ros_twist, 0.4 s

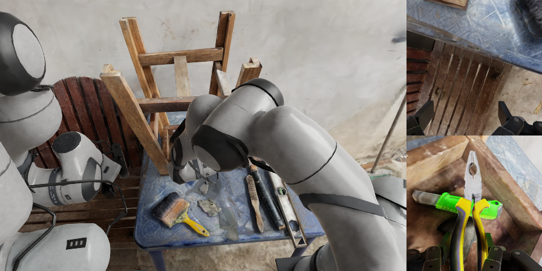R 612 21 57, 59 7 -80, 64 -64 42, 50. L 387 335 135, 27 0 -96, -92 -31 -25, 88. Camera -138 22 922, 68 -5 -73, -8 -100 -1

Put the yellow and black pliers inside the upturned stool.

right_twist: {linear: {x: 0.000, y: 0.001, z: 0.000}, angular: {x: 0.00, y: 0.00, z: 0.00}}
right_gripper: {position: 0.010}
left_twist: {linear: {x: 0.000, y: 0.000, z: 0.000}, angular: {x: 0.00, y: 0.00, z: 0.00}}
left_gripper: {position: 0.088}
